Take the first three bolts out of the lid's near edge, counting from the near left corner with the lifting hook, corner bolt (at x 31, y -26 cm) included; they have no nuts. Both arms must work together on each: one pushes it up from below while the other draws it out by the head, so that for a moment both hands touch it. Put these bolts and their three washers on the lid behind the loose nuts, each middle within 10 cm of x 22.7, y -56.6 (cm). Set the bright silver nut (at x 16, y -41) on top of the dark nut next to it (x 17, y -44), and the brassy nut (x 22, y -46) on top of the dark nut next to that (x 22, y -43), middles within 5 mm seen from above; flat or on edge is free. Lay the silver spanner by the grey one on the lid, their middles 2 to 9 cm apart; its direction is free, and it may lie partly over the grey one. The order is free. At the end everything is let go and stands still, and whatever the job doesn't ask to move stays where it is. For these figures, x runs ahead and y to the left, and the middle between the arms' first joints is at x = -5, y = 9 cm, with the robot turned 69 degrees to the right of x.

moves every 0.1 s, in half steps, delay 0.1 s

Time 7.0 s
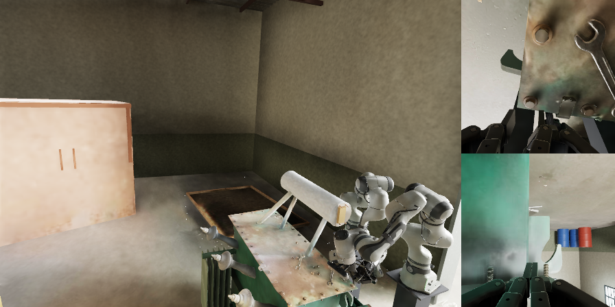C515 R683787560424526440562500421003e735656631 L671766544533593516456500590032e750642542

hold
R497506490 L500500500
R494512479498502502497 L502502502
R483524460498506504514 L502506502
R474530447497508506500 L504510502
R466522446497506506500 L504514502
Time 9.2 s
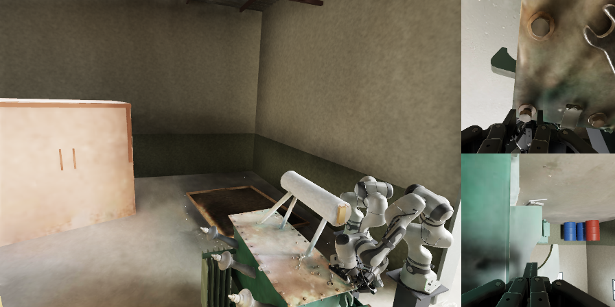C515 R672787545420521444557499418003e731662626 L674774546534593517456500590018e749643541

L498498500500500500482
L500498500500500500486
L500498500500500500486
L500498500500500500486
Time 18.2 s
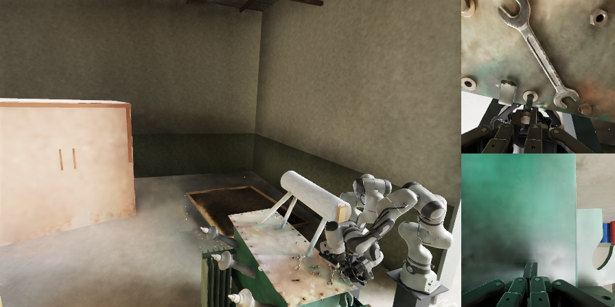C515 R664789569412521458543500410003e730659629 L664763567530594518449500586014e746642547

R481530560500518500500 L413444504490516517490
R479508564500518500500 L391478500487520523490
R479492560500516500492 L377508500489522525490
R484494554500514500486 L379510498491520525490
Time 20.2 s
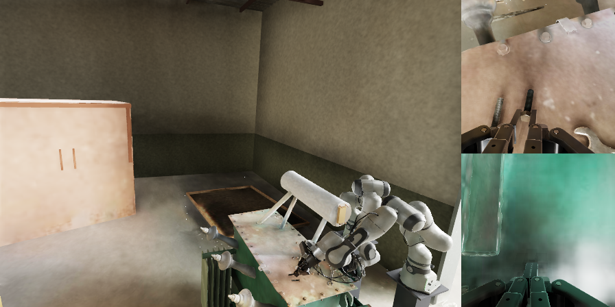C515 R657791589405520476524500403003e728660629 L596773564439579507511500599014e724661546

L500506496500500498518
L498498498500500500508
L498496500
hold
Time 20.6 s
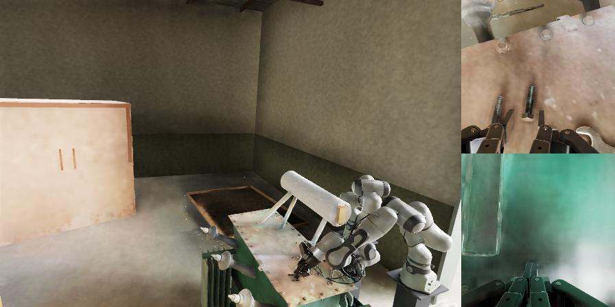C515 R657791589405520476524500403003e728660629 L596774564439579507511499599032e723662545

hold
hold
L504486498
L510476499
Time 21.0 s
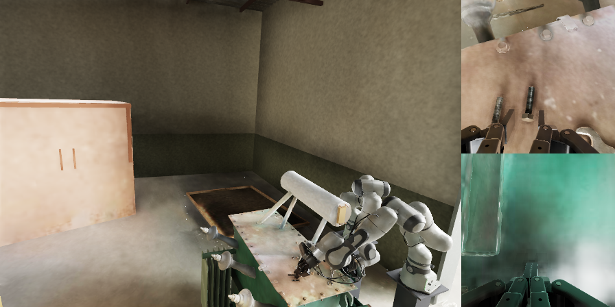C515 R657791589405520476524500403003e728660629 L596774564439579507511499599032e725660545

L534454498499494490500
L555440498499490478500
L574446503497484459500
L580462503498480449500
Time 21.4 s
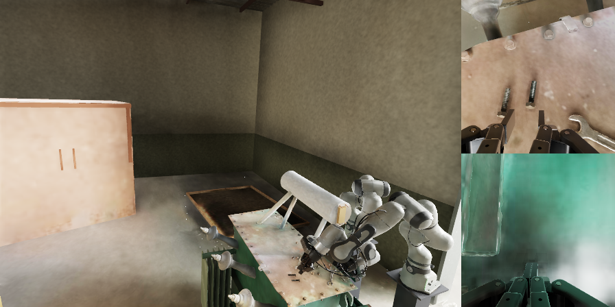C515 R657791589405520476524500403003e728660629 L605763563451587501503500600032e732653544

L577484511502480446500
L570484508504478448500
L570486502506478448500
L570486508508478449500
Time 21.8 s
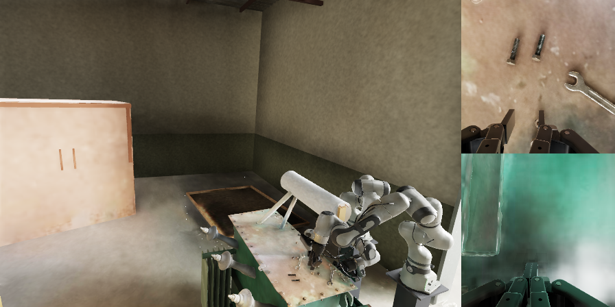C515 R657791589405520476524500403003e728660629 L622760565488599498486500599032e737649546

L572490524512474451500
L575496531511470453500
L577504547511470461500
L574510557510468467500
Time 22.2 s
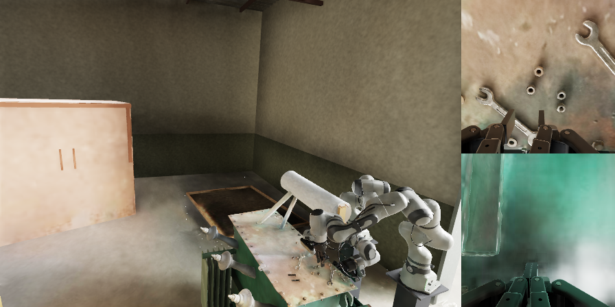C515 R657791589405520476524500403003e728660629 L638759572521597508467500594032e734651546

L568514558511472475500
L561514551510474479500
L548514540508478485500
L542514533508482487500
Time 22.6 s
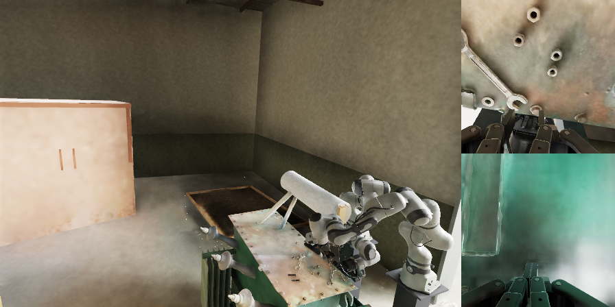C515 R657791589405520476524500403003e728660629 L651762583535591520450500587032e734651546

L529518526505486491500
L518522516503490494500
L506520505
L500516502
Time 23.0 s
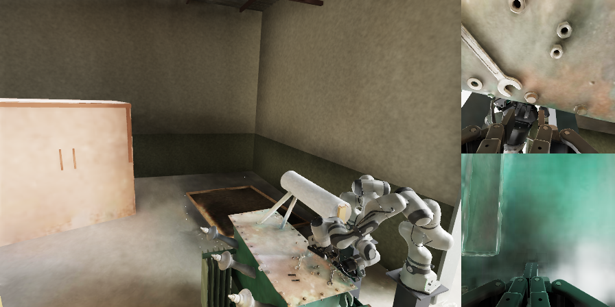C515 R657791589405520476524500403003e728660629 L656765587538589526444500583032e734651546

L496510498
L496506498
L496504496
L496504496
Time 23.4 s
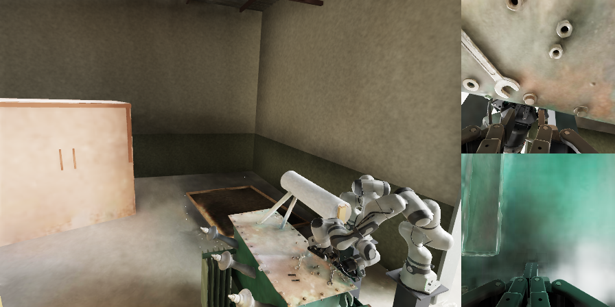C515 R657791589405520476524500403003e728660629 L656766587538589526444500583032e734651546

L496504496
L496502498
hold
hold
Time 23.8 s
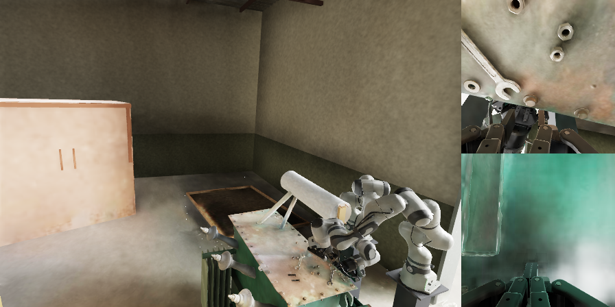C515 R657791589405520476524500403003e728660629 L656766587538589525444500583032e734651546

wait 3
R500494500 L504508502
R500486500 L507514505
R500480500 L511524509
R500480502 L513528510
R500486502 L511526509
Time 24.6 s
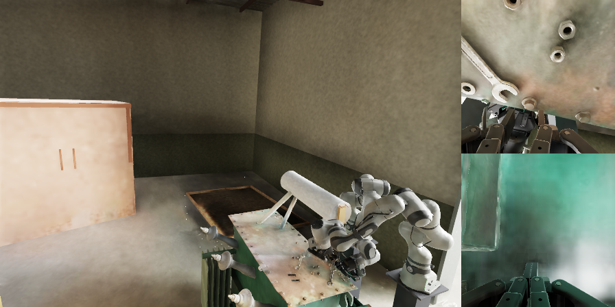C515 R657788589405520476524500403003e728658630 L658770588538589525444500583032e733652545

R500490502 L509520507
R502492502 L506512503
R502492502 L504508500
R502494502 L502504500500500500468
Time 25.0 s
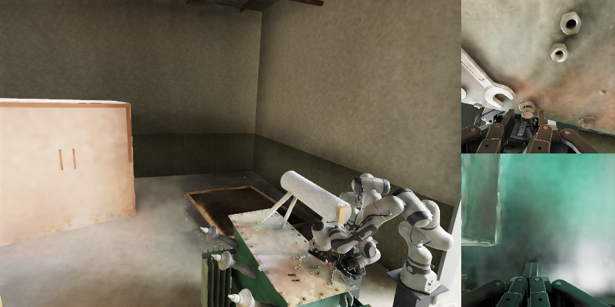C515 R657787589405520476525500403003e728657631 L659773589538589525444500583032e733652545

R500496502 L500502500500500500468
R500496502 L500502500500500500472
R500496502 L500502500500500500482
L500500500500500500486
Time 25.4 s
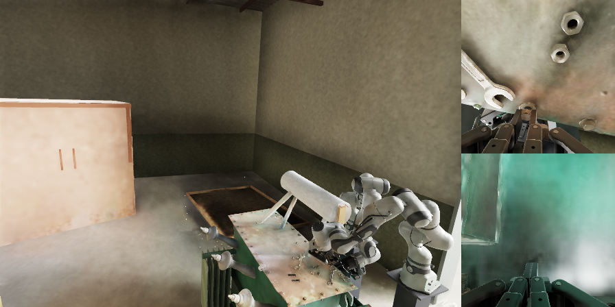C515 R657787589405521476525500403003e728657632 L659773589538589525444500583014e733652545

L500500500500500500486
L500502500500500500486
hold
R500492500 L500498500
R500488500 L500494500
R500490500 L500480498
R500494500 L500472498
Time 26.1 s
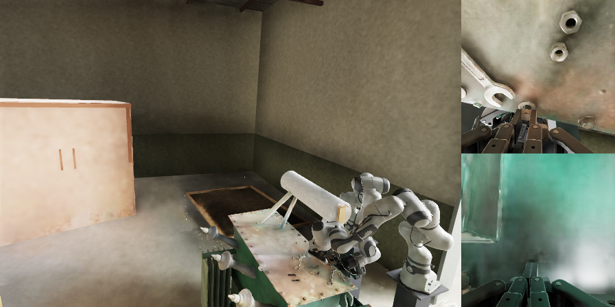C515 R657785589405521476524500403003e728656632 L659772589538589525444501583014e733652546

R500514500 L500458498
R502536500 L500446500
R526550499 L480430484497506508490
R549550496 L460422467492512513490
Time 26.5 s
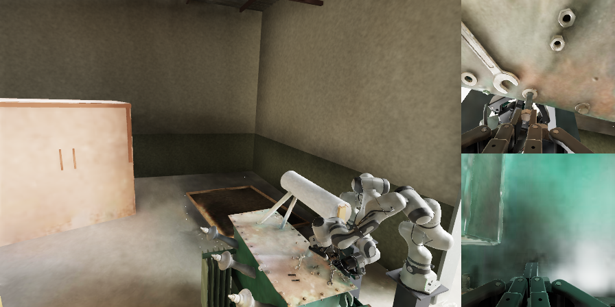C515 R658789590405521476524500403003e729657631 L657763588536590524445500584014e736649548

R568528490503490492515 L425446453487518523490
R566506485504482484515 L403478453485524526490
R548494487506478481526 L388506457484526530490
R537494490506480483517 L388508457486526533490
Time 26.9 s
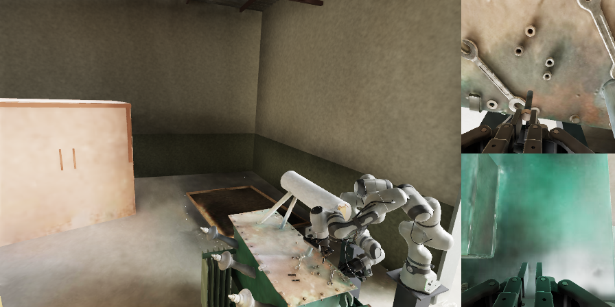C515 R671791587410528467534500406019e732657630 L638756578521597509459500591014e735649549

R527506491503486488517 L388502455486526537490
R519506494503490492512 L392504455487528539490
R510506497502496496500 L399512472489528541490
R504506500 L407518483491526543490
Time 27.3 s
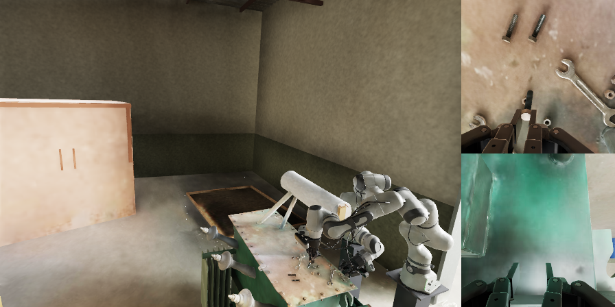C515 R674791586414534462541500409036e732652635 L615757570493600499478499598014e731652549

R502506500 L426520499493526545490
R502506500 L438524511494526548490
R502506500 L444526518496526548490
R502506500 L446528516498524548490
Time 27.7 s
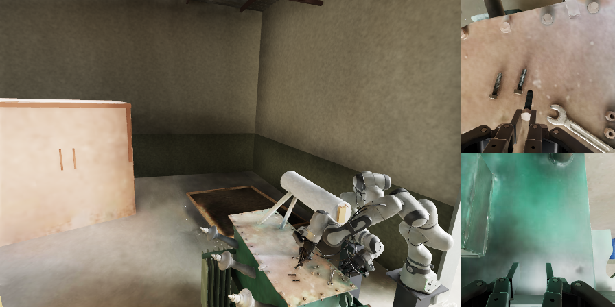C515 R674791586414534462540500409036e732652635 L601762571460592499498500600014e729655548

R502506498 L450536514501520542490
R502504498 L460546514502516534490
L475542505502508520490
L484532502499502510490
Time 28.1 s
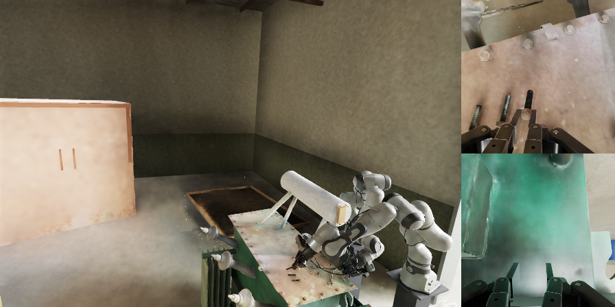C515 R675792586414535462541500409036e732652635 L593771574440580507510499599014e724660549

L494518497
L498514498
L500512498502500500518
L498506498502500500518
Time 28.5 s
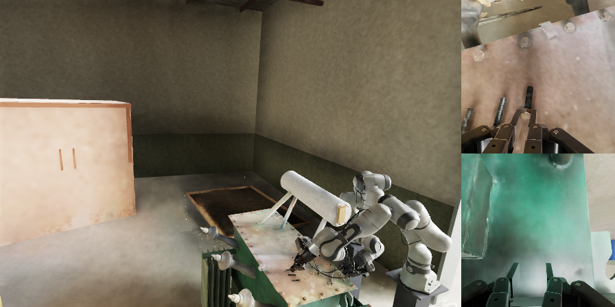C515 R675792586414535462540500409036e732652635 L592774574439579507510500599014e721662551

L500502498500500500518
L498496500500500500508
L500496500
L500496498
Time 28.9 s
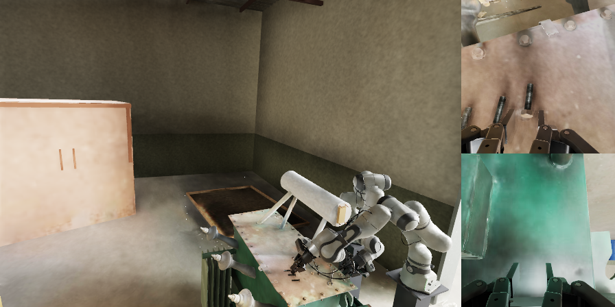C515 R675792586414535462540500409036e732652635 L592775574439579507510499599032e720663551

hold
hold
hold
hold
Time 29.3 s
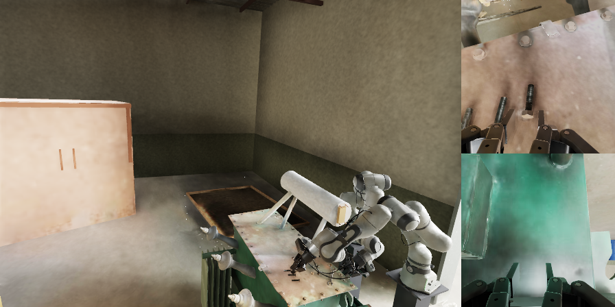C515 R675792586414535462540500409036e732652635 L592774574439579507510499599032e721663551

hold
L504486500
L508474501
L531452492497490488500
L552440486497482475500
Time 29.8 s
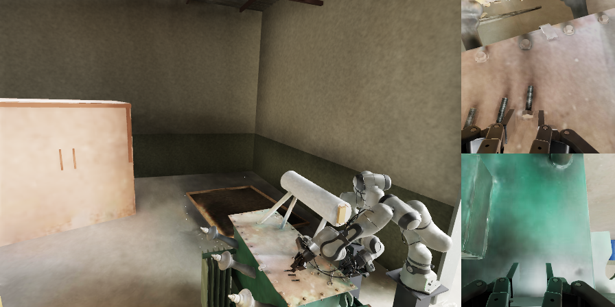C515 R675792586414535462540500409036e732652635 L594770573441580505507499600032e725659550

L566448484498474462500
L567466482501468456500
L561488481506468450500
L555486480509468453500
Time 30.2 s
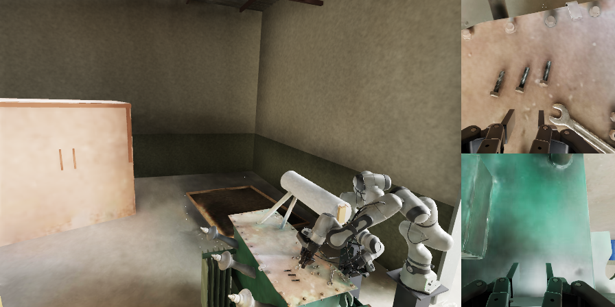C515 R675792586414535462540500409036e732652635 L609762570468595495485500599032e733651550

L553484478511466455500
L553486480513464455500
L556490484517462460500
L556490484519460462500
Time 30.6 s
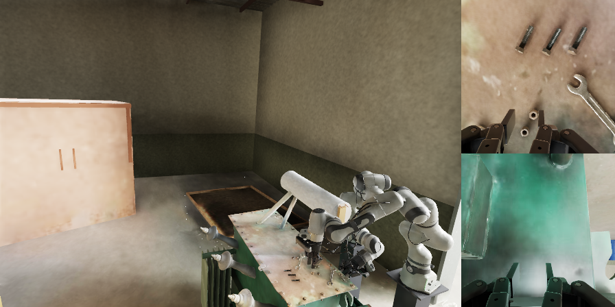C515 R675792586414535462540500409036e732652635 L621759566501600501460500592032e733651549

L564498485518454470500
L568502488517452476500
L571508492514450483500
L575510493512448485500
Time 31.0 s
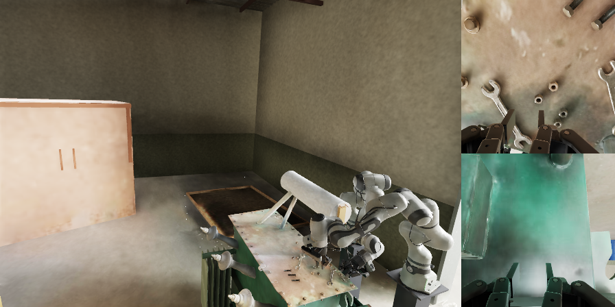C515 R675792586414535462540500409036e732652635 L636759563518597517431500572032e735650546

L563512495511454491500
L553514498511462495500
L536520498506472497500
L526522499504480496500
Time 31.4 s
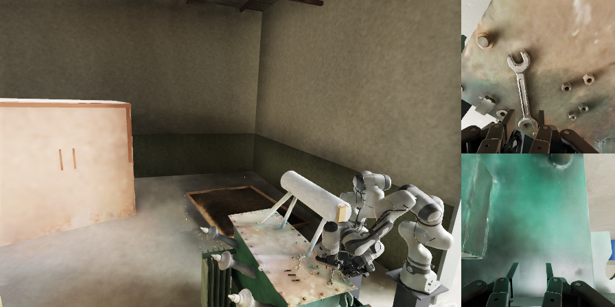C515 R675792586414535462540500409036e732652635 L648762562517594529414500550032e742645546

L508520501502490500500
L498516496
L494508495
L494502497
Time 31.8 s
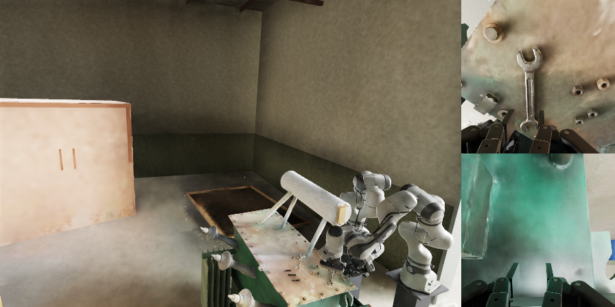C515 R675792586414535462540500409036e732652635 L650765563516594531412500547032e744645545

L494502495
L494502495
L496502496
L496502496
L496502498
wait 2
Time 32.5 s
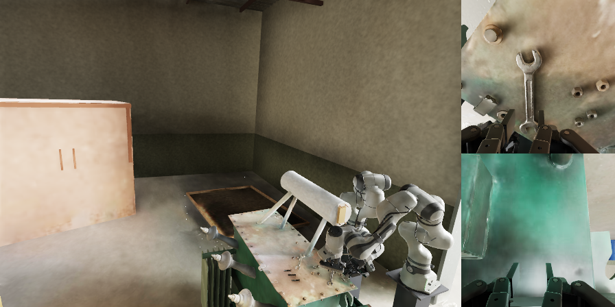C515 R675792586414535462540500409036e732652635 L649765563516594531412500547032e743645545

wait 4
L500508500
L502518502
L504532504
L503540506
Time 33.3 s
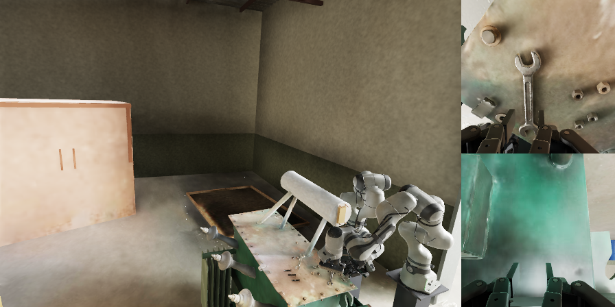C515 R675792586414535462540500409036e732652635 L649768563516594531412500547032e742646544

L502536504
L502528502
L502516500
L502510502
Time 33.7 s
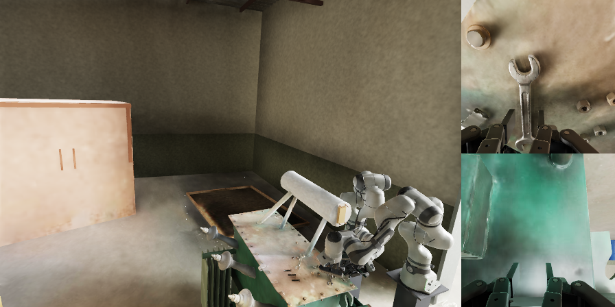C515 R675792586414535462540500409036e732652635 L650774564516594531412500547032e740648543

L500506502
L500506500
L500504498500498500468
L502502500500500500468
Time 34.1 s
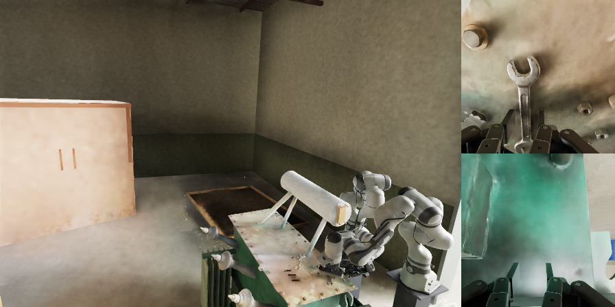C515 R675792586414535462540500409036e732652635 L650775564516594531411500546029e740648543

L502502502500500500472
L502502502500500500482
L502502500500500500489
L502502500500500500489
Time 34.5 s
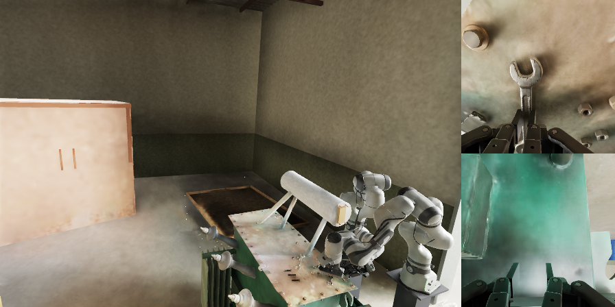C515 R675792586414535462540500409036e732652635 L650775564516594530411500546011e740647543

L502488500500500500489
L502476500
L493444511500502500490
L486422520500506498490
L462434552500516498490
L445464576500522498490
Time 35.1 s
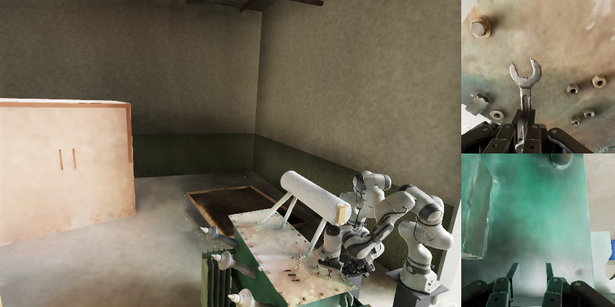C515 R675792586414535462540500409036e732652635 L647763568517594529414500551011e739647546

L436496587502524498490
L437504577500522498490
L445500556500520498490
L451500557498518500490
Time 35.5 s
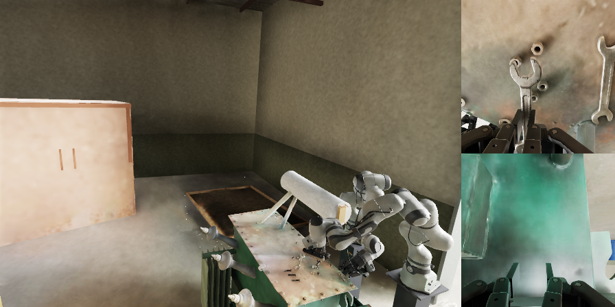C515 R675792586414535462540500409036e732652635 L634764585522594527424499565011e729655548

L460506550498516500490
L465510540500512498490
L477516522500508498490
L485520508
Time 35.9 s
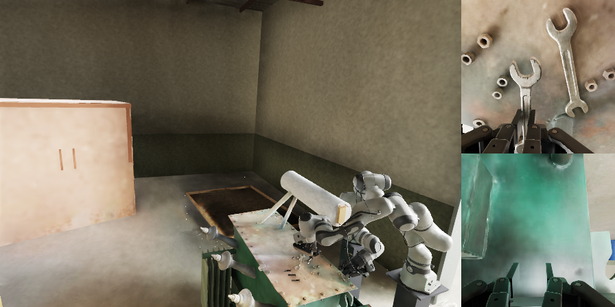C515 R675792586414535462540500409036e732652635 L628767595525594524430500571011e721662551

L496514502
L496508502
hold
hold
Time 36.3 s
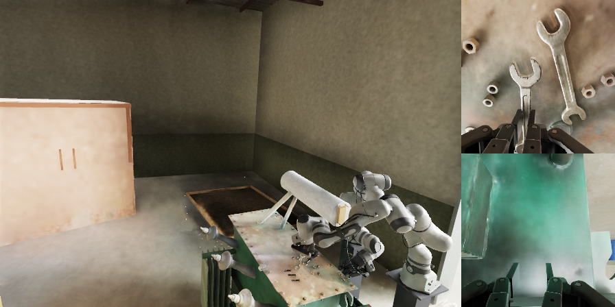C515 R675792586414535462540500409036e732652635 L627770595525594524430500572011e719664552

L498496498
L498494498
L500496498
hold
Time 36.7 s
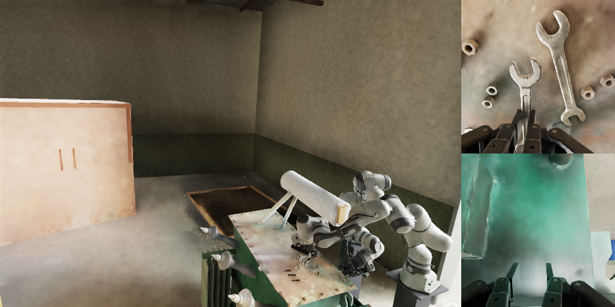C515 R675792586414535462540500409036e732652635 L627769595525594524430500572011e719664552

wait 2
L500508498
L498516496500498500490
L498526496
L498530498
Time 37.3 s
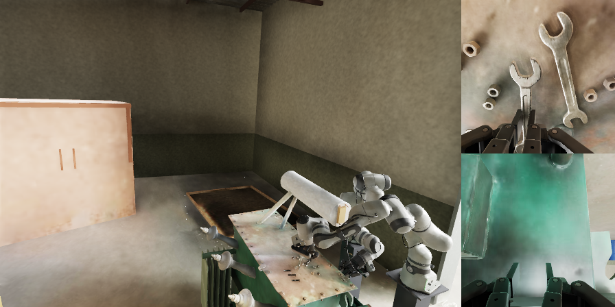C515 R675792586414535462540500409036e732652635 L627772594525594524430500571011e719665552

L500522500
L500512502
L498506500
L498508500
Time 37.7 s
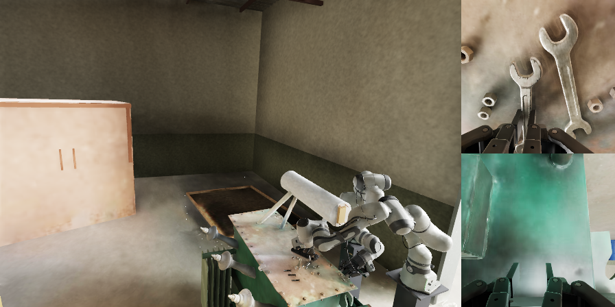C515 R675792586414535462540500409036e732652635 L627775594525594524430500571011e718666551

L498506500500500500519
L500502502500500500519
L498500500500500500518
L500500500500500500509
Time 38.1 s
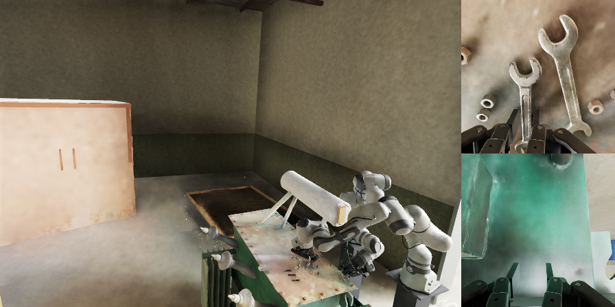C515 R675792586414535462540500409036e732652635 L627775594525594524430500571030e718667551

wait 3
L500488500
L500474500
L512458487493488507500
L525452475486476513500
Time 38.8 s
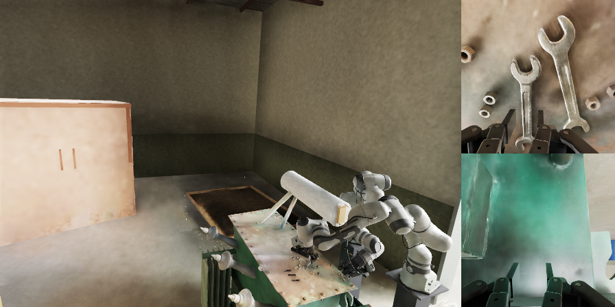C515 R675792586414535462540500409036e732652635 L626771593523595523428501569030e721662552

L542472465486470515500
L547492463489466511500
L536510468495470506500
L529508473498476502500
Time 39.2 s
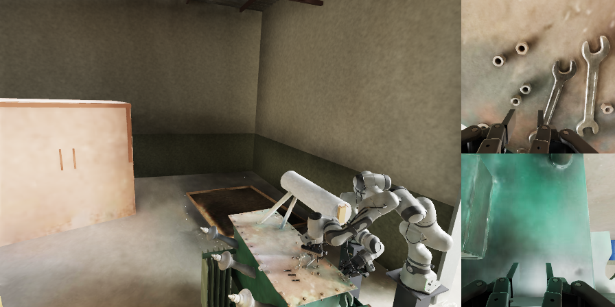C515 R675792586414535462540500409036e732652635 L634767585511598518414500551030e731651553

L516506486500486500500
L507508495
L502508502
hold
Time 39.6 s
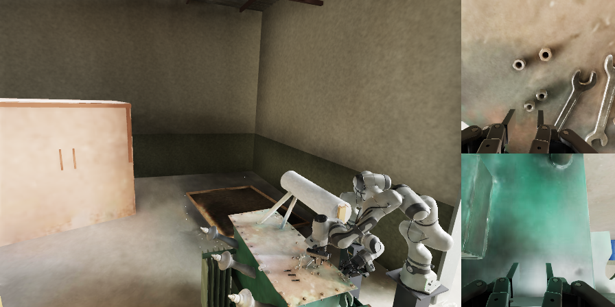C515 R675792586414535462540500409036e732652635 L637769583510598519411500546030e734648553

hold
hold
L502508502500506500500
L504516504500514500500
L503528506500516500500
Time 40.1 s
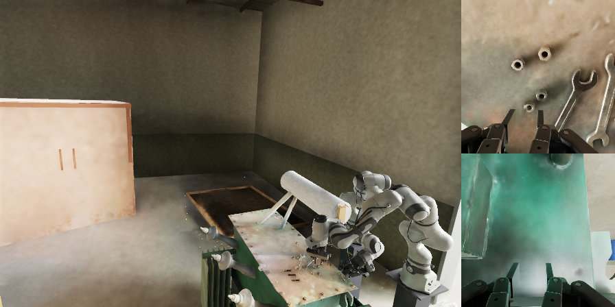C515 R675792586414535462540500409036e732652635 L637770584511598518413500550030e733649552

L502532504500516500500
L498524502500510500500
L498514500
L498504498
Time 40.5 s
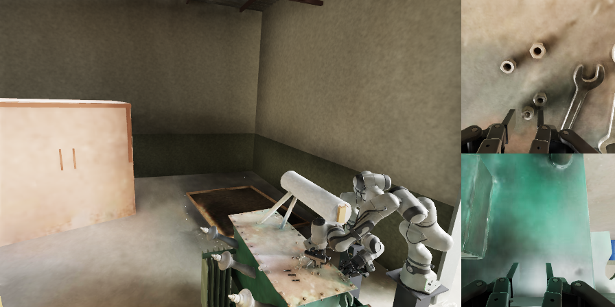C515 R675792586414535462540500409036e732652635 L637775585512598518417500556030e731651551

L498504498
L500504500500500502470
L500502500500500502470
L500502500500500500473
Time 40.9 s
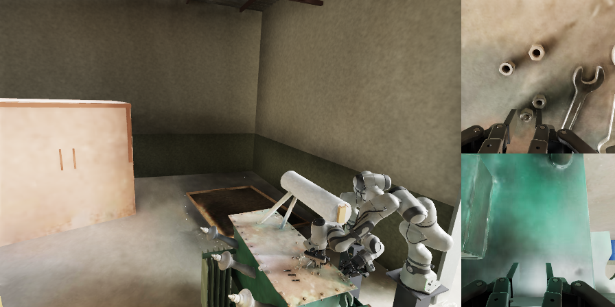C515 R675792586414535462540500409036e732652635 L637776585511598518417500556016e731652551

L500500498500500500484
L500500498500500500486
L500500500500500500486
L500500500500500500486
hold
L500494500
L500488500
L496472500
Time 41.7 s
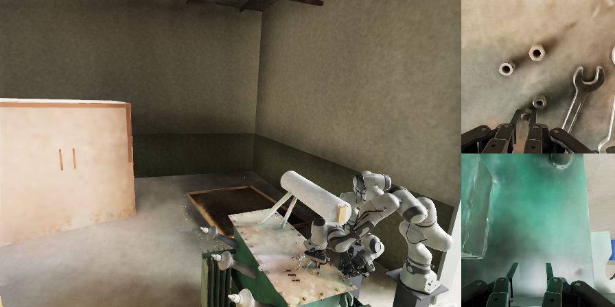C515 R675792586414535462540500409036e732652635 L637775585511598517417500556014e731651552

L494458497
L479468493
L467486488
L471514493
